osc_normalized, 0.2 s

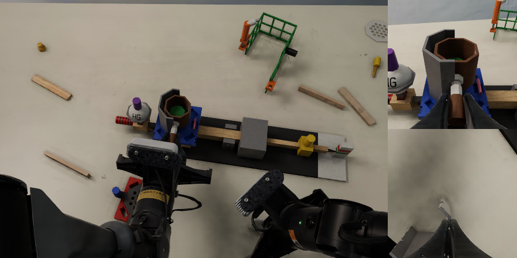R 115 -116 85, 22 17 -96, 65 -76 1, 2. L 270 54 107, 93 -16 -33, -17 -99 0, 15. Camera -4 23 705, 44 -2 -90, -1 -100 1

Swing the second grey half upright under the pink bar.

[-0.004, 0.001, 0.007, 0.000, 0.010, -0.010, 1.00, 0.000, 0.000, 0.000, 0.000, 0.000, 0.000, 1.00]
